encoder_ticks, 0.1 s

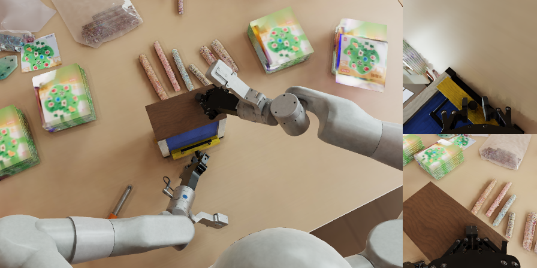R joints 43 52 -62 -113 68 33 -11, 477 -50 206, 59 58 -56, 70 -72 0, 0. L joints -67 27 132 -106 38 53 -9, 368 -6 32, 67 -48 -56, -8 72 -69, 23. Camera 130 64 1126, 27 -9 -96, -32 -95 0
2540,2644,1346,761,2817,2427,1924,0,1289,2354,3551,842,2475,2645,1948,23

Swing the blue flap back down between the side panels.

2540,2644,1346,761,2817,2427,1924,0,1288,2357,3550,839,2477,2649,1949,23
